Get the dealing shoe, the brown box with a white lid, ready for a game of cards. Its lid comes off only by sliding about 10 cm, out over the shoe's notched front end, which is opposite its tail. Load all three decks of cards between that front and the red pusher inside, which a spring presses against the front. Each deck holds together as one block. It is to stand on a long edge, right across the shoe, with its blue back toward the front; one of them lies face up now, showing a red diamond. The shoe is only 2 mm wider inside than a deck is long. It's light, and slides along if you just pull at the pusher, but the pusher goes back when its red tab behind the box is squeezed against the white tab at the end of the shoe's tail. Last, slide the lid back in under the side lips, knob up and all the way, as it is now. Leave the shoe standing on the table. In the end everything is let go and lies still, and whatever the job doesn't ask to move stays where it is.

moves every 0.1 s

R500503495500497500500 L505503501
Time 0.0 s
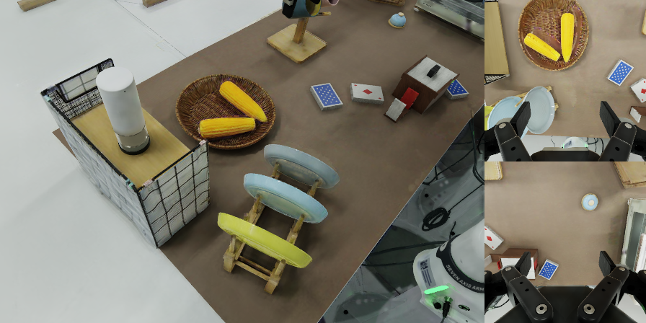C555 R655588529498600498572503570088e753548468 L534593409491600499569507572088e628548332

R500507490500494500500 L509505502499500499500
R501514477500487500495 L522512504498500498500
R502519466501482500495 L534518506498500497500
R503515469501484501495 L532515505498500497500
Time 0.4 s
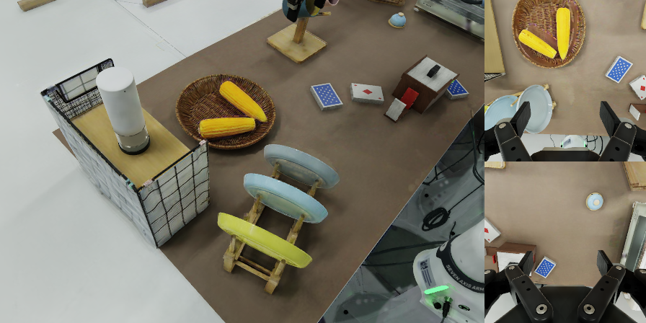C555 R654593524499600498564502577083e754547466 L538596411493600497570507571088e629548332

R505515468501484501500 L538516504498499497493
R507515469501483502500 L541517502498499497493
R507517469500483502500 L543518502498499497493
R506519467500482501492 L546520503498499497500
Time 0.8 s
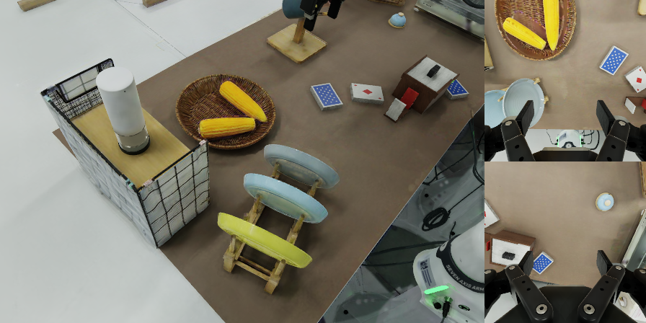C555 R654597516500600498550502586083e758546460 L548602413497600494571506570081e632547331

R506520466500482501492 L548521503498498497500
R505519467501482501492 L546521504498498497500
R506519467501482502500 L546522504499498497492
R506519466500481502500 L546522505499498497492
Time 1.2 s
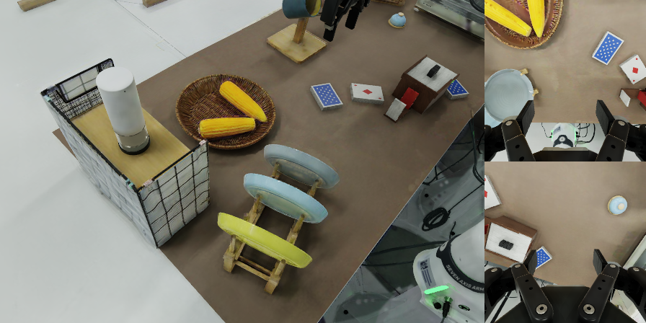C555 R654603506500600498534501594075e761545455 L560608414501599489572507569077e636546329

R506517468500482502500 L544521505499498497493
R506518467500482502492 L545521506499498497500
R505518467501482502492 L545522507500499497500
R505518468501482502492 L543521507500499497500
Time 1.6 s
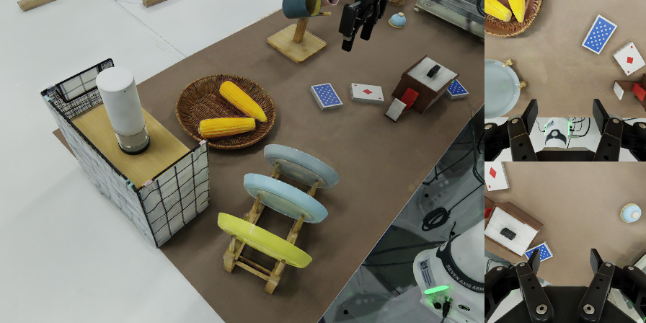C555 R655609497500600498517501599068e764544451 L573615416505599486572506569073e638546328

R505518468501482502495 L544522506500498497493
R506519467500481502500 L545522506499498497493
R505518469500482502500 L543520506499498497493
R505518468500482501500 L544521507499498497500
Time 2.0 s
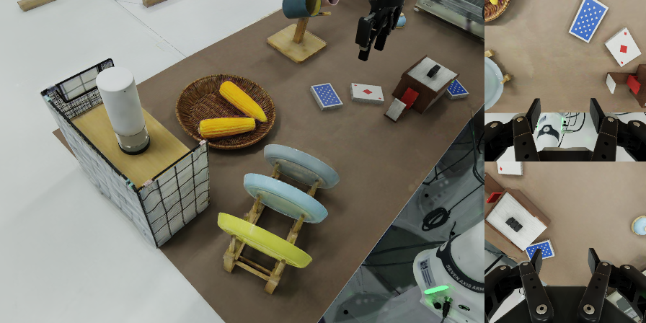C555 R655615488501600499499501600063e767544447 L585622418509598482573505568066e640546328

R505518468500482502500 L544521507500498497500
R504517469500482502500 L542520507500498497500
R504518469500482502493 L543521506500498497493
R504518468500481502493 L544521506499498497493
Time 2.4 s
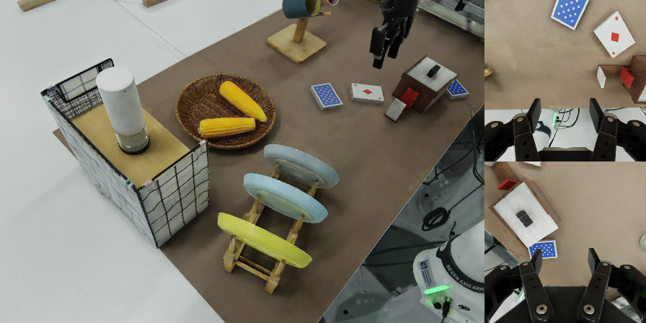C555 R656621478501600499481501598060e769544445 L597629420514597480573504568063e641546328

R504517469500482502493 L542520506499498497493
R504518469500482502495 L543520507499498497500
R504518468500482502500 L543521508499498497500
R504517470500482502500 L541521509500498497500
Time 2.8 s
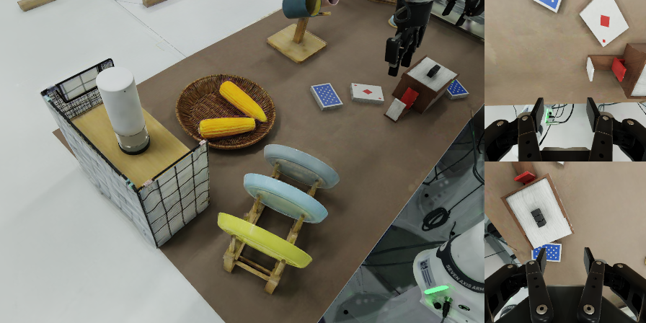C555 R656627469501600499464501593052e771544443 L609635422517596477574503567059e642546329

R504517469500482502500 L542523510499498497493
R504518468500481502500 L542524510499498496493
R503517470500482502500 L540523510499498497494
R503520474500483502494 L532526509498498496500
